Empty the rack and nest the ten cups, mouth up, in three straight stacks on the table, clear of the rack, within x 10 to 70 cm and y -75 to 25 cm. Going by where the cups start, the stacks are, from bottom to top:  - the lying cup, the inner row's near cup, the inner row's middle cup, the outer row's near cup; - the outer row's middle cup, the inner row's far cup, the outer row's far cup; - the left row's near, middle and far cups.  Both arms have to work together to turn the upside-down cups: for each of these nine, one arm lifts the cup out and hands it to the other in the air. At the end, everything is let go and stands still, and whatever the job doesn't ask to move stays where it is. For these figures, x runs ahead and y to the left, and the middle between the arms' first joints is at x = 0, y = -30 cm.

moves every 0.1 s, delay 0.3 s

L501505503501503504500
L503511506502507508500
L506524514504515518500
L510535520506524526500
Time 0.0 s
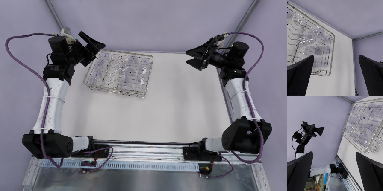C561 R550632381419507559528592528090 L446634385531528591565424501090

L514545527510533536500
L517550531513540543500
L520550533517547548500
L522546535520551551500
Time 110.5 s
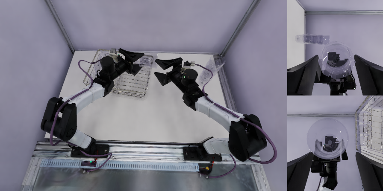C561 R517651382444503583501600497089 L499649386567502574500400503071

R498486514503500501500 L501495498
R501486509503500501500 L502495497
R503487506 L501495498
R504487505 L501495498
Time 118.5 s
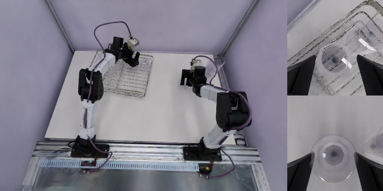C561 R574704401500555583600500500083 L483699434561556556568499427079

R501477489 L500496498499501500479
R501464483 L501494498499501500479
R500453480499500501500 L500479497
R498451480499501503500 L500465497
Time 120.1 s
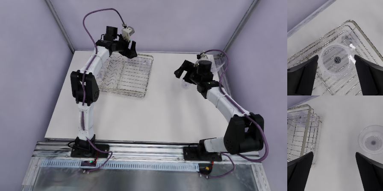C561 R554676390472547584585552500089 L482676427566549557571484432072

R449456481496499546500 L521428452483478439490
R453457483496499545500 L524428448483476436490
R460457486497500541500 L527430448484476438490
R464457487499501539500 L530432450485475439490
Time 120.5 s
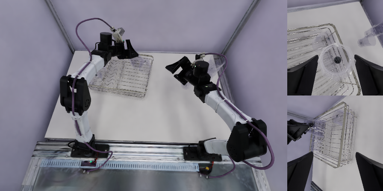C561 R537664385454530583556583501089 L484670414569535563569442456072

R473461491499502533500 L525436459488477446490
R480466494500503528500 L518442466490478451490
R490475499500503520500 L507448481496482463490
R496485501500503513500 L499454491500485472490
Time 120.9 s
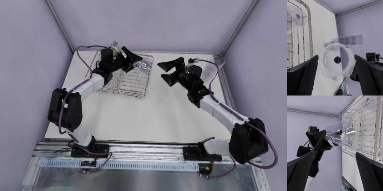C561 R522655381443513581521598499089 L495664394567521572538408491072

R497493500499501508500 L498458496504491481490
R496499499498499504500 L497462498506494487490
R494504497498498502500 L496465498507496491490
R493506496497497500500 L496466497508497493490
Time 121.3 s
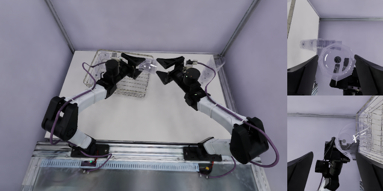C561 R520647381446500584502600501089 L500659387559513580510401509072

R493507495497497500500 L496467497509497494490
R493508495497496499500 L497467496509498494490
R494508495497496499500 L497468497509498494490
R495508496497497499500 L498474498508499495490
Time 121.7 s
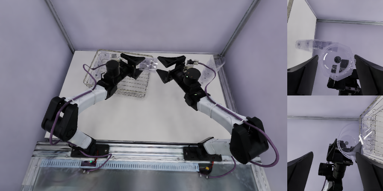C561 R520646381448498585499600502089 L500658387558512581506401511072

R496509497497497498500 L500483499505499497490
R497510498497498498500 L501488500504500498490
R497510498497498498500 L501490500503500498490
R497510498497498498500 L501490499503501498490
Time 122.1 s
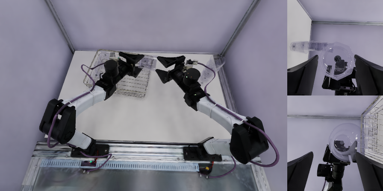C561 R519645381447497585498600503089 L499652387556507582502400506072

R497510498497498498500 L501491499503501498490
R498509499497498498500 L501493499
R498509499497499498500 L501495500
R498509499498499498500 L500495500
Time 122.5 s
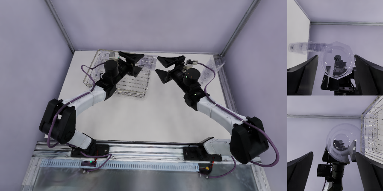C561 R519645380446497584498600502089 L499651387556505583501400505072

R499509499498499498500 L500495500
R499508499498499498500 L501495500
R499508500498499498500 L500495500
R499508500498500498500 L500495500
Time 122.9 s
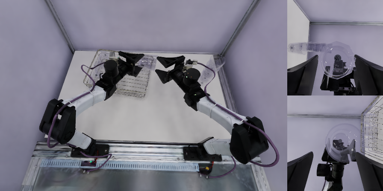C561 R519645380446497584498600502089 L499651387556504583502400504072

R499507500 L500495500
R500506500 L501495500
R500506500 L500495500
R500506500 L500495500
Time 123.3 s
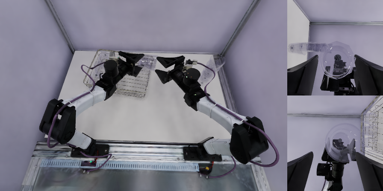C561 R518645380445497584498600502089 L499651387556504583502400504072

R500506500 L501496499
R500506500 L501495500
R500506500 L500495500
R500506500 L500496500
R500506500 L501495500
R500506500 L501496500
R500506500 L500496500
R500506501 L500496500
R500506500 L500496500
R500506501 L501496500
R500506501 L501496500
R500506501 L501495500
R500506501 L501496500
R500506501 L500496500
R500506501 L500496500
R500506501 L501496500
R500506501 L501496500
R501512501 L501496500
R500517501 L501496500
R500522502 L501496500
R499527503497500498500 L500496500
R495523509497500498500 L500496500
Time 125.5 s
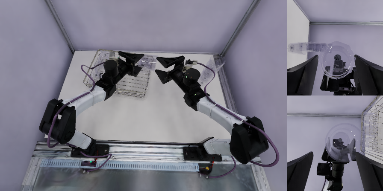C561 R518645380445496583497600503089 L499651387556504583501400504072

R496504517501503499500 L501502499
R493503523501503498500 L502502498501500503490
R490502526500503498500 L503502497501501503490
R492501524500504498500 L506502495501503503490
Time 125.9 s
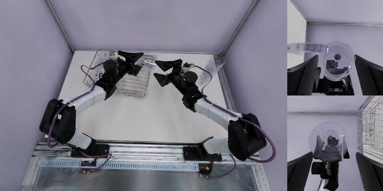C561 R517651380443498582497600500090 L498649387555502583498400504072

R495501520500504497500 L511502491501506503490
R499503515499504497500 L516501487501509503490
R501503512499505497500 L519501485501511503490
R502503511499505497500 L520501484501511503490
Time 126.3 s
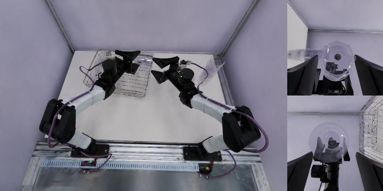C561 R513651385442497581496600501090 L494650391548502588498400504072

R502503510500505497500 L520501484501511503490
R502503510499505497500 L520501484501511503490
R502503510499505497500 L520501484501511503490
R502503510499505497500 L520501484501511503490
R502503510499505497500 L520501484501511503490
R502503510499505497500 L520501484501511503490
R502503511499505497500 L520501484501511503490
R502503510499505497500 L520501484501511503490
R502503510499505497500 L520501484501511503490
R502503510499505497500 L520501484501511503490
R502503511499505497500 L520501484501511503490
R502503510499505497500 L520501484501511503490
R502503510499505497500 L520501484501511503490
R502503510499505497500 L520501484501511503490
R502503510499505497500 L520501484501511503490
R502503510499505497500 L520501484501511503490
R502503511499505497500 L520501484501511503490
R502503511499505497500 L520501484501511503490
R502503511499505497500 L520501484501511503490
R502503510499505497500 L520501484501511503490
R504503508499505497500 L520501484501511503490
R506502505499505497500 L520501484501511503490
R511501498499505497500 L520501484501511503490
R515501492499505497500 L520501484501511503490
R519498487500504497500 L519501485501511503490
R519494486500504497500 L514501488501509503490
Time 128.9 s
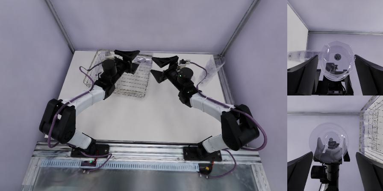C561 R513652385442497581496600501090 L494650391547503588498400504072

R517490490501503497500 L508501492501506503490
R515486493501503497500 L503501496501503503490
R512486499502503498500
R510486502503504499500 L497502502
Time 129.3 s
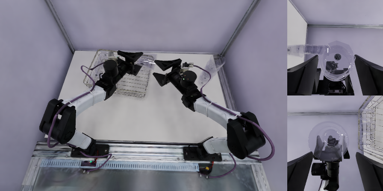C561 R516652380443499582497600499090 L498650388554502584498400504072

R509486505505504499500 L496502503
R509485506506504500500 L496501503
R509484507506504500500 L496501503
R509484507506504500500 L496501503
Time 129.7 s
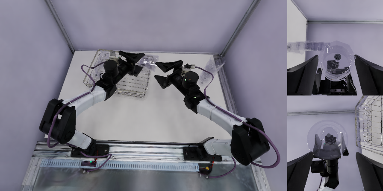C561 R517652377442504582499600495090 L499650386557502582500400503072

R509484507506504500500 L496501503
R509483507506504500500 L496501503
R509483507506504500500 L497501503
R508483506507504500500 L497500502
R507482506506504501500 L497500502
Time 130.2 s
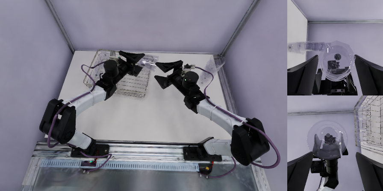C561 R518653377442504581499600494090 L499650386557502582501400502072

R506483505506503501500 L497500502
R505483505505503502500 L497500503
R505486504504503502500 L497503503
R505488504503503503500 L497505503
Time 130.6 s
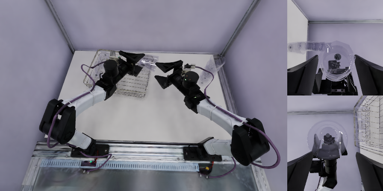C561 R518652377442504581501600496090 L499650386557502582501400502072

R505490503502503503500 L497506502
R504490503502503503500 L497506502
R504491503502502503500 L497506502
R504491503502502503500 L497506502
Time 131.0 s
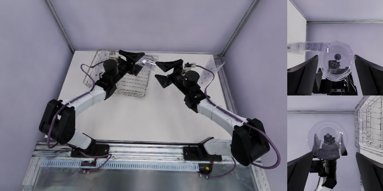C561 R518651377442503581502600498090 L499648386557502582501400501072

R503492502502502502500 L497506502
R503492502502502502500 L497507502
R502492502502501502500 L498507502
R502493501502501502500 L498508501
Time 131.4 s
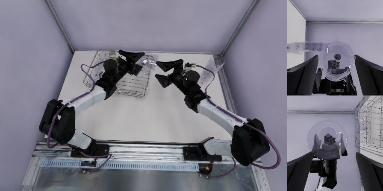C561 R518651377442503582502600498090 L499648386557501582499400502072

R501493501 L498508501
R500493500 L499509501
R498493499 L499511501497500502490
R498493498 L499511501497500502490
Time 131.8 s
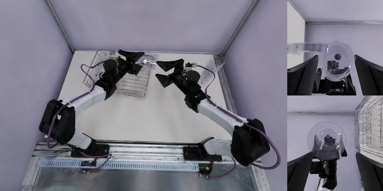C561 R519650378444502583502600498090 L499647386556500583499400501072

R498494498 L499511501497500502490
R498495498 L501511501497500502490
R498497498 L501511500497500502490
R498498498 L501511500497500502490
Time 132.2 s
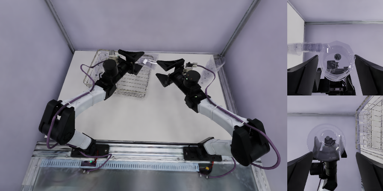C561 R519650378444502583501600499090 L499647386556499583498400500072

R498499498 L500510501497500501490
R498500498 L500506501
R498500498 L500503501
R498500498 L501502501
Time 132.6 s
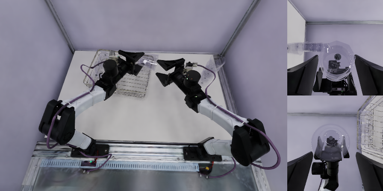C561 R519649378444500583500600500090 L499648386556501583499400502072

R499500499
R499501499
hold
R499502499
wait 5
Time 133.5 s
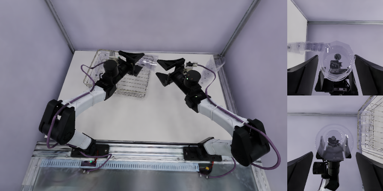C561 R519648378444500583500600500090 L499649386556503583500400503072

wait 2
R500502500499504500500
R501502501499508500500
R501502502499515500500
R502504504499521500500
R502507511498523499500
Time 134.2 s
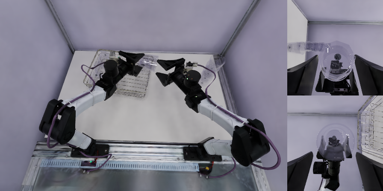C561 R519648378445500583500600500090 L499650386556503583500400504072

R503509518498523499500
R502509525498519499500
R498508529498514499500
R495505527499509500500
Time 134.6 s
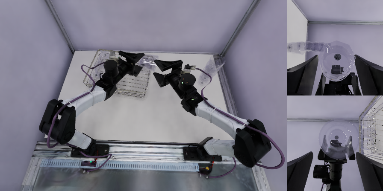C561 R517647376455498589499600501090 L499650386556503583500400504072

R494502524500506500500
R495501517500504500500
R497501512500503500500
R500502508
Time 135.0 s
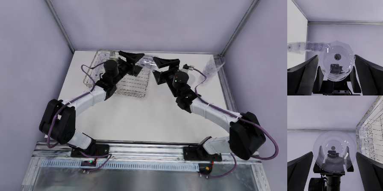C561 R516649383465501594501600500090 L499650386556503583500400504072

R501503506
R500503506
R500503505
R500503506
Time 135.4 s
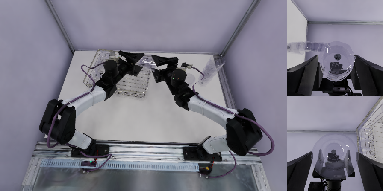C561 R515648385466500594500600500090 L499649386556503583500400503072

R501503505
R501503503
R500501501
hold
hold
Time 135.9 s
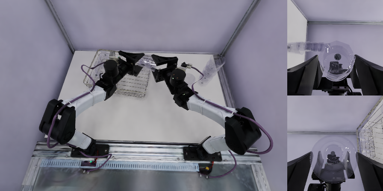C561 R515649386467501594500600500090 L499649386556503583500400503072

hold
hold
R500501500500500500478
R500500500500500500478
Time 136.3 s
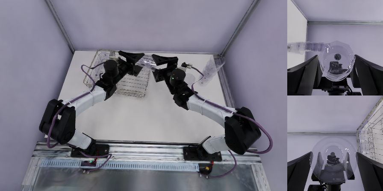C561 R515649387468500595500600500090 L499649386556503583500400503072

R500500500500500500484
R500500500500500500486
R500500500500500500486 L500500500500500501514
R500500500500500500486 L500500500500500501512
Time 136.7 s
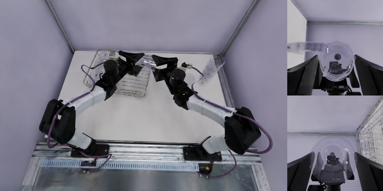C561 R515649387468500595500600500083 L499649386556502583499400503072

L500500500500500501511
hold
R500498499
R500498499
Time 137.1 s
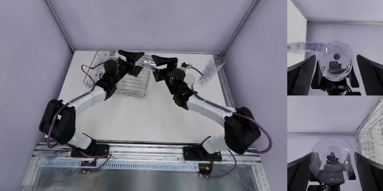C561 R515649387468501595501600499083 L499649386556502582499400503083

R502498499 L499500500
R503498499 L497500499
R509498497 L491501497
R514498495 L485501494
R528501496500498492490 L481505496502502504500
R543505498500498484490 L480509497504503508500
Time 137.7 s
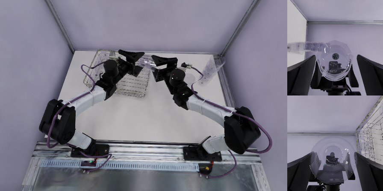C561 R515650387468501595501600499083 L499649386557502582500400503083

R558514505499497469490 L490523508509508518500
R563524508497496457490 L500532517514512526500
R564536510495493444490 L510542530520518537500
R564538512494491436490 L516545540526521543500
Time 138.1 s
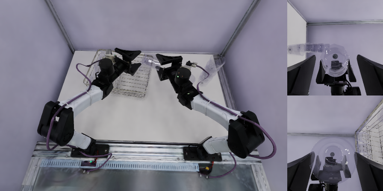C561 R523647388470501595506600500083 L494647387557500582502400498083

R562539512494489431490 L517545544531525549500
R561544512494488428490 L517549544534527554500
R556554512492488429490 L517554544534528557500
R554561511491489431490 L515560543534528558500
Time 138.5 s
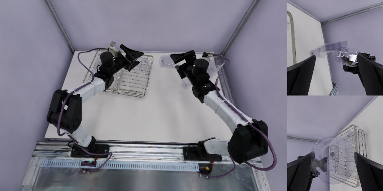C561 R546652393477519595550587495083 L496657398568505574531408478083

R547554509493491440490 L512563540530526556500
R543541509496493448490 L510566536527524554500
R533523507499495463490 L506563527521521548500
R525514505500497475490 L506558519517519543500
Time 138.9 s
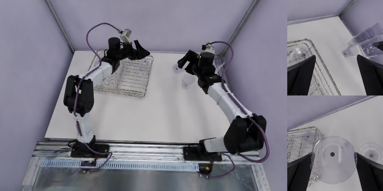C561 R561665398487539591591541496083 L501666416578515560558447438083

R517507503500499485490 L504548508510514532500
R512505502501500491490 L500538502505509523500
R509504502501500495490 L496530497500504514500
R508503501501500496490 L496523496497501509500
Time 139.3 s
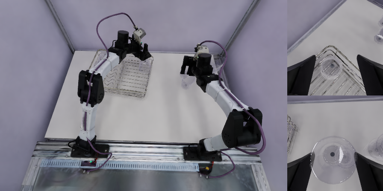C561 R567672399496545589600508501083 L504676429579532552557493418083

R507504501 L497519496496500505500
R507504501 L498516497496499504500
R507505501 L499516497496499503500
R505505500 L499516497495499503500
